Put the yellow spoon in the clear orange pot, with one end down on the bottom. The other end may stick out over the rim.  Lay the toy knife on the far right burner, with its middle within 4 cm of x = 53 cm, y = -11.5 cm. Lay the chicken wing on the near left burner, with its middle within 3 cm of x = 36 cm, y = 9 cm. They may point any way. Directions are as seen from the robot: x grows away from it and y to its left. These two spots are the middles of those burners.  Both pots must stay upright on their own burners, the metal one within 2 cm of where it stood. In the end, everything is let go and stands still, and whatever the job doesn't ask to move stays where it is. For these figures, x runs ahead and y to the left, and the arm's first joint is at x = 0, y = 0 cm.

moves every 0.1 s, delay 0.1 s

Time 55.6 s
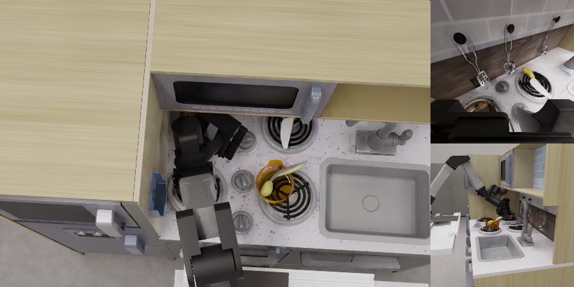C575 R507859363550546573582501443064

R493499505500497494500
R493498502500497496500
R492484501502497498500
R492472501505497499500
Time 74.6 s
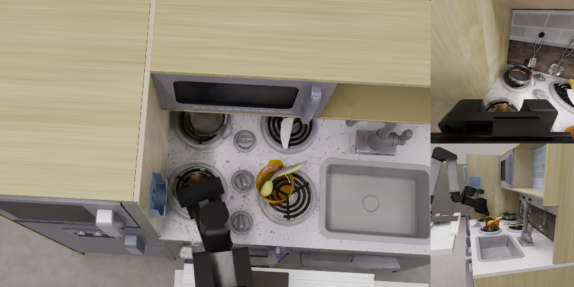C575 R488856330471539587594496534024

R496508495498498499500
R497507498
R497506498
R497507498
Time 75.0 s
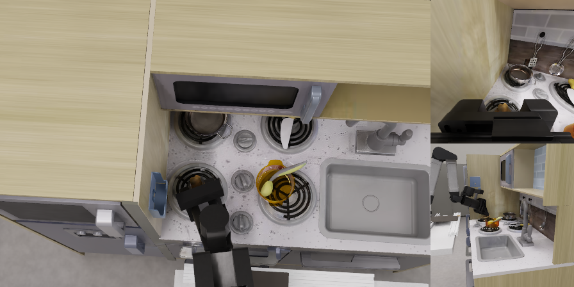C575 R488857329470539587594495534024

R497507498
R497507498
R498506499
R499503500
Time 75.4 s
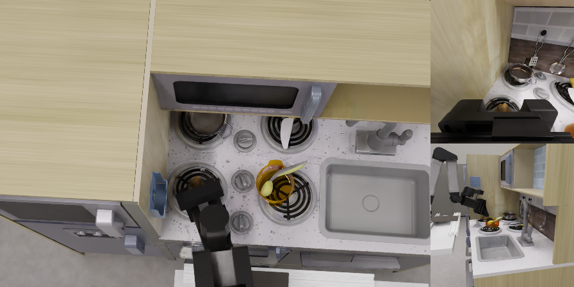C575 R488858328470540587594495535024

R499502500
R499502500
R499502500
R499502500
hold
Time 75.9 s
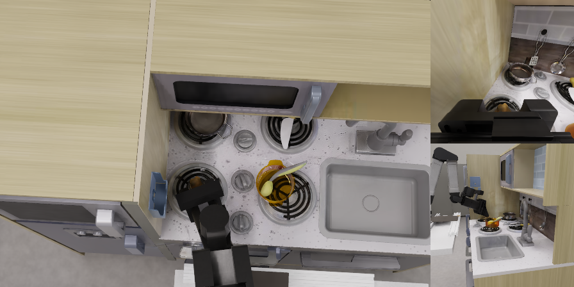C575 R488858328470540587594495535024

hold
hold
hold
R500499501500500500519
R500499501500500500519
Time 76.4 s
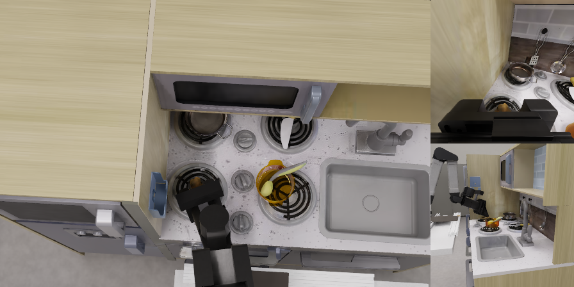C575 R488859328470540586594496535028

R500498502501500500510
R499497502
R500497502
R500496502
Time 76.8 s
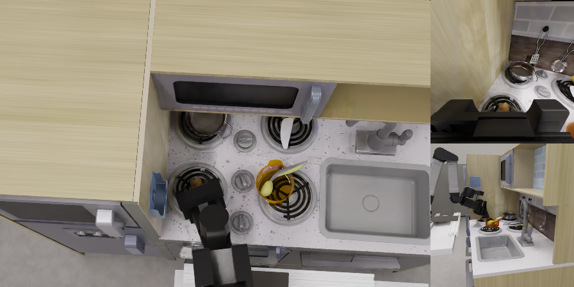C575 R488859328470541586594496535041

R500497502
R500490504503500501500
R500483506505500501500
R502477503503500501500
R504471500502500500500
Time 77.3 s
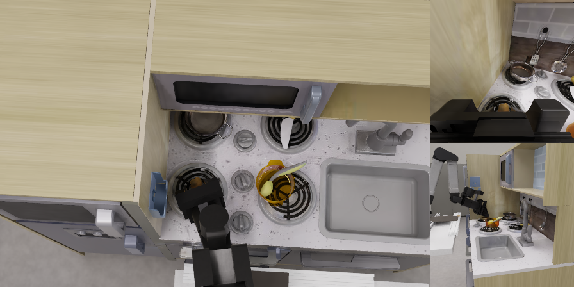C575 R487859328470541586594496535041

R510457498502500500509
R516448497502500499509
R517456498503500499509
R514467501505500499500
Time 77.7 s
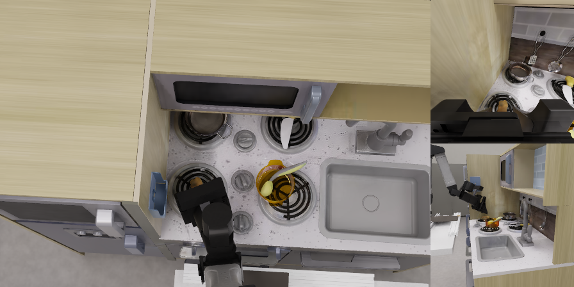C575 R489852324470547583593497536051

R510484497501500499500
R509493493
R509491495500500499500
R509490495500500499500
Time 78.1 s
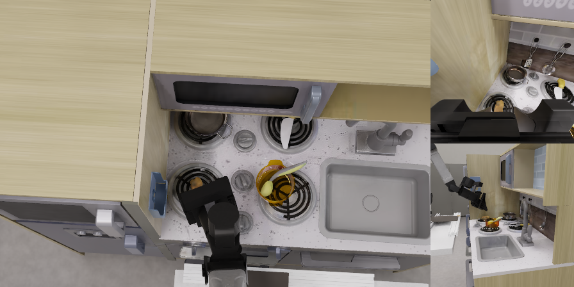C575 R492846323470547583593496536055

R509491494499500499500
R508489497
R506488501
R505489503503501501500
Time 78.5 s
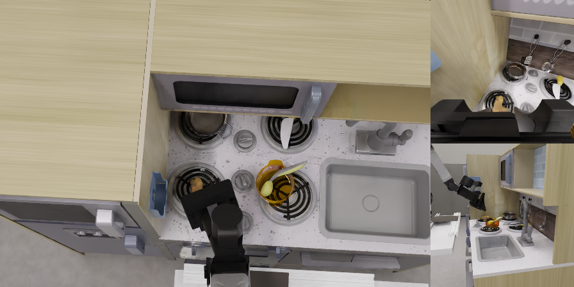C575 R493846320470550581593496537055

R504491502
R505491502
R505491502
R503493502
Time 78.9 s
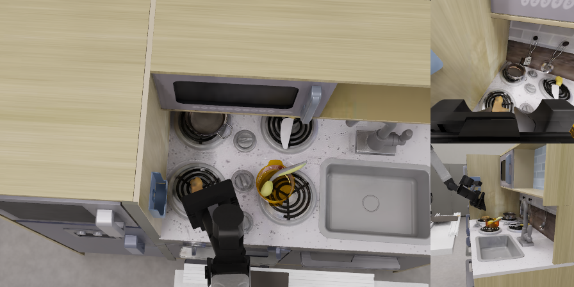C575 R494845321470550582593496536055

R501495502
R501498501
R501498501
hold
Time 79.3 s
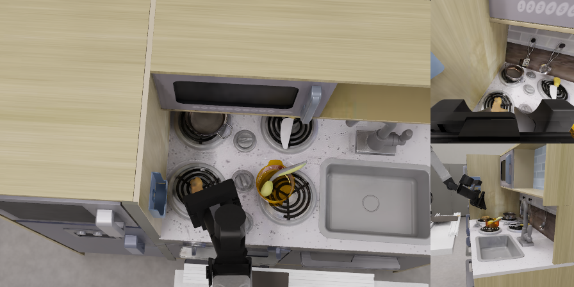C575 R495844321471548582593496536055

hold
hold
hold
hold
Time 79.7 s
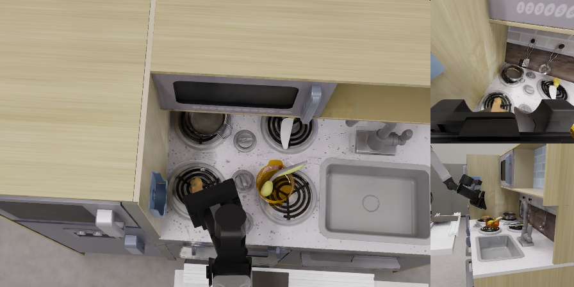C575 R495843321471548583593496536055

hold
hold
hold
hold
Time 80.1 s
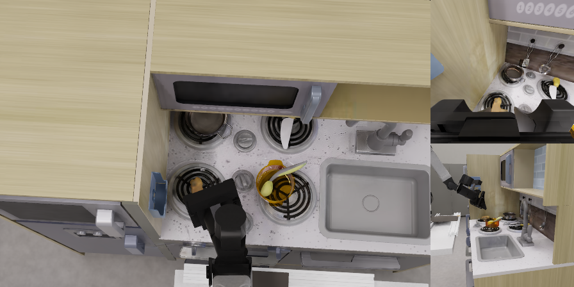C575 R495843321471548583593496536055

hold
hold
hold
hold
